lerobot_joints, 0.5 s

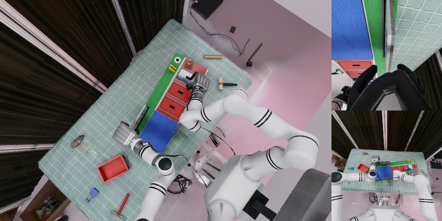R joints 86 -94 16 -70 64 96 -11, 455 -286 116, 70 12 -70, 17 -99 0, 30, tips -23 91 123, -43 114 150, -31 77 82, -45 76 74, -65 69 67. L joints -82 -81 -29 -92 -26 68 58, 522 88 192, 14 -59 -80, 98 20 2, 33, tips 20 94 119, 46 120 144, 39 79 96, 49 70 65, 58 73 48. Camera 351 26 1123, 10 -11 -99, -77 -63 -1
{"right_j1.pos": 86.0, "right_j2.pos": -94.0, "right_j3.pos": 16.4, "right_j4.pos": -69.8, "right_j5.pos": 63.9, "right_j6.pos": 96.1, "right_j7.pos": -11.5, "right_grip.pos": 29, "right_thumb_x.pos": -23.0, "right_thumb_y.pos": 90.5, "right_thumb_z.pos": 123.1, "right_index_x.pos": -43.0, "right_index_y.pos": 113.8, "right_index_z.pos": 150.0, "right_middle_x.pos": -30.6, "right_middle_y.pos": 76.6, "right_middle_z.pos": 82.2, "right_ring_x.pos": -44.6, "right_ring_y.pos": 76.2, "right_ring_z.pos": 73.8, "right_little_x.pos": -64.6, "right_little_y.pos": 69.5, "right_little_z.pos": 67.2, "left_j1.pos": -81.5, "left_j2.pos": -80.9, "left_j3.pos": -28.8, "left_j4.pos": -91.5, "left_j5.pos": -26.4, "left_j6.pos": 67.9, "left_j7.pos": 58.2, "left_grip.pos": 33, "left_thumb_x.pos": 19.9, "left_thumb_y.pos": 94.3, "left_thumb_z.pos": 119.2, "left_index_x.pos": 46.0, "left_index_y.pos": 120.1, "left_index_z.pos": 144.4, "left_middle_x.pos": 39.4, "left_middle_y.pos": 79.5, "left_middle_z.pos": 95.5, "left_ring_x.pos": 49.2, "left_ring_y.pos": 69.5, "left_ring_z.pos": 64.9, "left_little_x.pos": 58.3, "left_little_y.pos": 73.3, "left_little_z.pos": 48.3}

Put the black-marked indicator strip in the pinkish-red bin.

{"right_j1.pos": 85.7, "right_j2.pos": -96.5, "right_j3.pos": 15.8, "right_j4.pos": -65.8, "right_j5.pos": 63.3, "right_j6.pos": 94.7, "right_j7.pos": -12.5, "right_grip.pos": 26, "right_thumb_x.pos": -23.0, "right_thumb_y.pos": 90.5, "right_thumb_z.pos": 123.1, "right_index_x.pos": -43.0, "right_index_y.pos": 113.8, "right_index_z.pos": 150.0, "right_middle_x.pos": -30.6, "right_middle_y.pos": 76.6, "right_middle_z.pos": 82.2, "right_ring_x.pos": -44.6, "right_ring_y.pos": 76.2, "right_ring_z.pos": 73.8, "right_little_x.pos": -64.5, "right_little_y.pos": 69.5, "right_little_z.pos": 67.1, "left_j1.pos": -81.3, "left_j2.pos": -80.2, "left_j3.pos": -29.0, "left_j4.pos": -92.2, "left_j5.pos": -26.8, "left_j6.pos": 68.0, "left_j7.pos": 58.4, "left_grip.pos": 41, "left_thumb_x.pos": 19.5, "left_thumb_y.pos": 94.8, "left_thumb_z.pos": 118.4, "left_index_x.pos": 46.0, "left_index_y.pos": 120.0, "left_index_z.pos": 144.3, "left_middle_x.pos": 39.4, "left_middle_y.pos": 79.5, "left_middle_z.pos": 95.5, "left_ring_x.pos": 49.1, "left_ring_y.pos": 69.5, "left_ring_z.pos": 64.8, "left_little_x.pos": 58.3, "left_little_y.pos": 73.3, "left_little_z.pos": 48.3}
